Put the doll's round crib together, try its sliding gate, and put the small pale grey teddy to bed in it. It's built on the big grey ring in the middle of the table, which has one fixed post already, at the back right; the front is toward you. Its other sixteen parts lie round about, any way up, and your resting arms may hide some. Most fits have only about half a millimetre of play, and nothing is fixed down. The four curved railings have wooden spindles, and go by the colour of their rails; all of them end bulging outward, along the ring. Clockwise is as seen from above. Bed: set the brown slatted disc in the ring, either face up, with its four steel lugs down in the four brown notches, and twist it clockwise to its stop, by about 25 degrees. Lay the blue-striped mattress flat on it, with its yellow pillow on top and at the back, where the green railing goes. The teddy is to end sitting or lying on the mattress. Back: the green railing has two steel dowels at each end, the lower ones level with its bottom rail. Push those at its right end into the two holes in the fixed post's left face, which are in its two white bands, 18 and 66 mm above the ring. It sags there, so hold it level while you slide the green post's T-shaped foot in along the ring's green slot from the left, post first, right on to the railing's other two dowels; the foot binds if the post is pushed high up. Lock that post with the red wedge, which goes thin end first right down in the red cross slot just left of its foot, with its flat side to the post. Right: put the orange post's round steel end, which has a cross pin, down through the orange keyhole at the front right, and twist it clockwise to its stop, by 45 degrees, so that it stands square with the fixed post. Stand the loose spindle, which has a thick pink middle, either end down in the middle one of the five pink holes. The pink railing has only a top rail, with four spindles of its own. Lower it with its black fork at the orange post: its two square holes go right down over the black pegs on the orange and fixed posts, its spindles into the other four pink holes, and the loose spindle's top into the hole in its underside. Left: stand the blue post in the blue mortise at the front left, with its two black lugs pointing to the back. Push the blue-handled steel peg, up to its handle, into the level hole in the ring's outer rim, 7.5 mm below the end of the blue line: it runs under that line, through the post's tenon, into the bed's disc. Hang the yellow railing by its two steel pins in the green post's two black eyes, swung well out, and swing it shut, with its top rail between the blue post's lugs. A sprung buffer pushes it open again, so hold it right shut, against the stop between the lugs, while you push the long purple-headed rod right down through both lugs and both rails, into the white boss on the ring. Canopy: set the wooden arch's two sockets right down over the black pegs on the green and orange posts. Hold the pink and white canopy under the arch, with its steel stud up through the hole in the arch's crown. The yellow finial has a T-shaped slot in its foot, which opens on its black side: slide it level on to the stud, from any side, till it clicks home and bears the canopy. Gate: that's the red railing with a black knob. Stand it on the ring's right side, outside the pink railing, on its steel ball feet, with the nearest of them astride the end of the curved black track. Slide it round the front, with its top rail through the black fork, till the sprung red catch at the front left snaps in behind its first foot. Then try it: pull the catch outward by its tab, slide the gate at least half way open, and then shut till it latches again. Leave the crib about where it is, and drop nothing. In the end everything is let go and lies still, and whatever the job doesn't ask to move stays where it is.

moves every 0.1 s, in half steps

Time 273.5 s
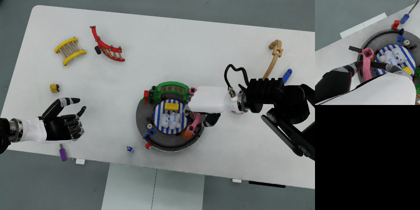C573 R523667283472584453416502554011e601613238 L441653295560513579511597476035e385573235

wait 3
R500504500502500498492
R500506500502500496492
R500506500
R500506500
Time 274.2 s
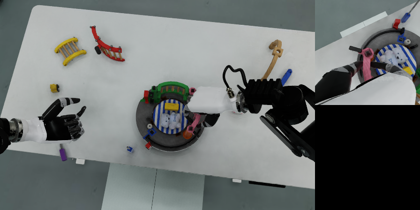C573 R523668283474584453416503554011e601613238 L441653295560513579511597476035e385573235

R502508500
R502512500
R502514500
R500500500
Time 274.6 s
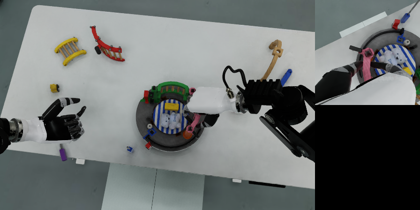C573 R522668283473584454416503553011e601613238 L441653295560513579511597476035e385573235

R500500500500500500492
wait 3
R502502500
R504502500496498500492
R504502500
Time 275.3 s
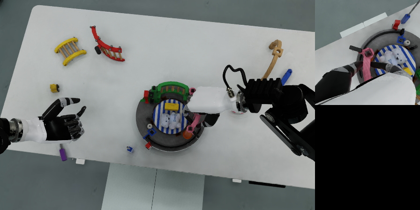C573 R522668283473584452415503553011e601613238 L441653295560513579511597476035e385573235

R504504500
R502506498
R502508498
R502510498
R502512498e500490502
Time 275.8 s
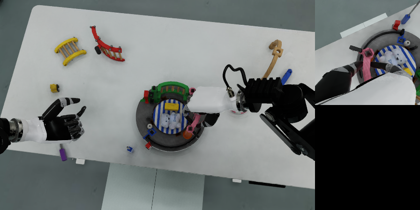C573 R522668283473584452415502552011e601613239 L441653295560513579511597476035e385573235

R504514498e500490502
R500500500500500500492
hold
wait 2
R500502500500500500523
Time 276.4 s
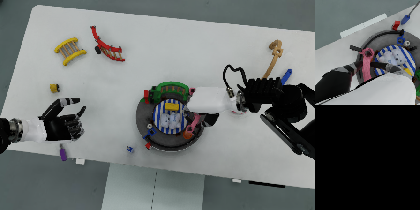C573 R522668283473583452415502552012e601612239 L441653295560513579511597476035e385573235

R500502500500500500523
R500502500500500500515
R502500500500500500505
hold
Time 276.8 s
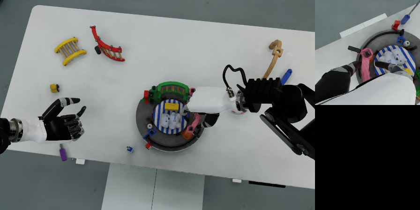C573 R522668283473583452415502552025e601612239 L441653295560513579511597476035e385573235

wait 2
R502482502
R502464504
R509452507498510502500
R513452507495518507500
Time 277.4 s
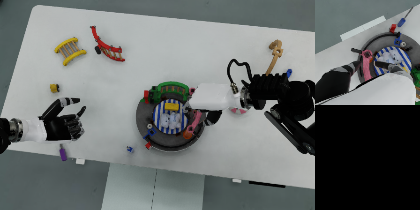C573 R522663283471583452416502554025e601610238 L441653295560513579511597476035e385573235

R521464508493526509494
R525474508493532511494
R529480505491534513492
R529480505489534513493
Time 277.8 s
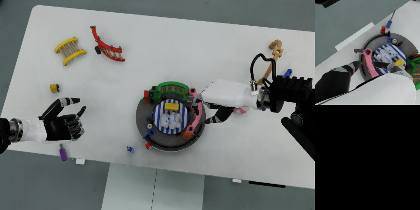C573 R527655286452576456431499573019e607609231 L441653295560513579511597476035e385573235

R529480505491534511492e526486459
R527480505491534511495e524484457
R529480505491534511494
R527478505491534511500
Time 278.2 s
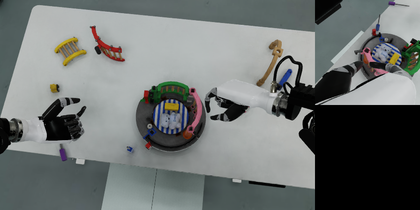C573 R531651287436568464451499587008e611607223 L441653295560513579511597476035e385573235

R529478505491534511492
R527478505491534511495
R518488502495520507500
R508498499498506500500
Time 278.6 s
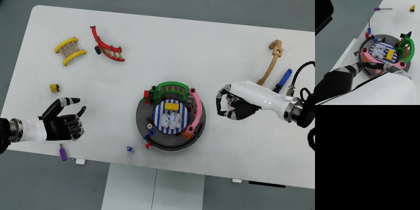C573 R535647289426562473467501594000e614605217 L441653295560513579511597476035e385573235

hold
hold
hold
R499514510498504502500e499510506
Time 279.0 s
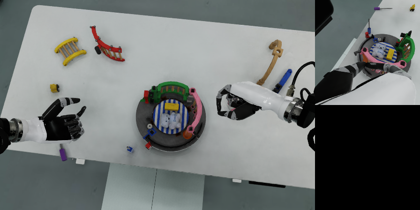C573 R535648289426562474468502595000e613607217 L441653295560513579511597476035e385573235

R498556536490516505500e490536523
R496614557480532506500e478568540
R489654553473538507500e468590543
R485658530471534507500e465590534
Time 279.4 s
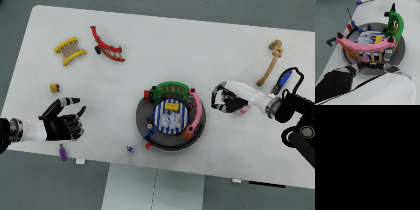C573 R536666300420557483487511599000e610616223 L441653295560513579511597476035e385573235

R485614510478522504500e472566519
R488552499490510501500e487530507
R494512501
hold
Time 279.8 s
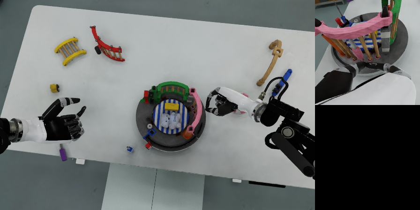C573 R534680301417555486497520598000e607624225 L441653295560513579511597476035e385573235

hold
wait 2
R494500497
R489500493
R485502491
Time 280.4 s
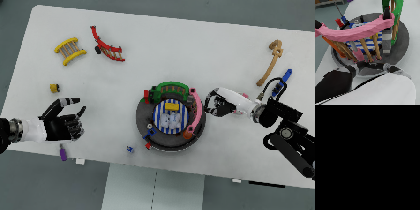C573 R532680301417555486497519598000e607625225 L441653295560513579511597476035e385573235

R487502491
R487502493
R489500493
R491500495
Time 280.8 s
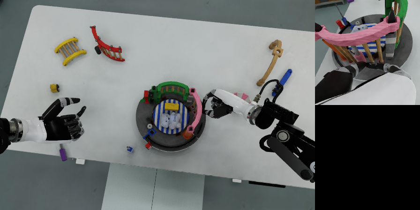C573 R530680300417555486497520598000e607625225 L441653295560513579511597476035e385573235

R496502496
R496502496
R496502496
R496500496
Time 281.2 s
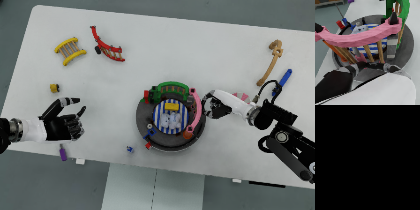C573 R530680299417555486497520598000e606625225 L441653295560513579511597476035e385573235

R496502496
R498502496
hold
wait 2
R517492506496502504514
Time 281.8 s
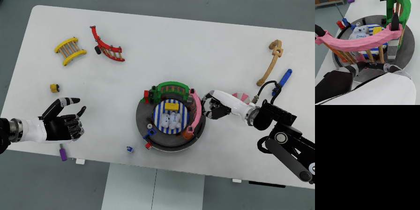C573 R529680299417554486496520598000e607625225 L441653295560513579511597476035e385573235

R534484515495504509506
R539462524492512517500
R535446525486520523500
R530440523484522526506
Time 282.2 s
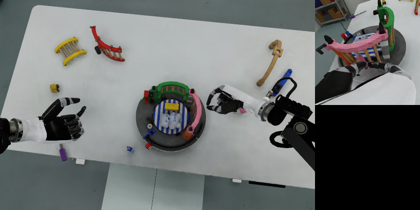C573 R535672302409540490502529596004e608623223 L441653295560513579511597476035e385573235

R532440521484520526507
R532440521486520525507
R534440523486522523506
R532442521484522526508
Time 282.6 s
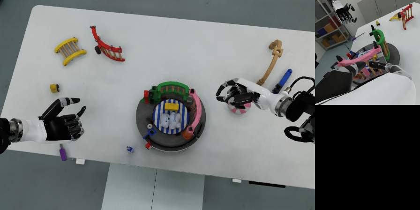C573 R541660306402521500509542591008e610620221 L441653295560513579511597476035e385573235

R532440521484520526506
R532440519486520525508
R530438521486520525507
R532442521484522524509
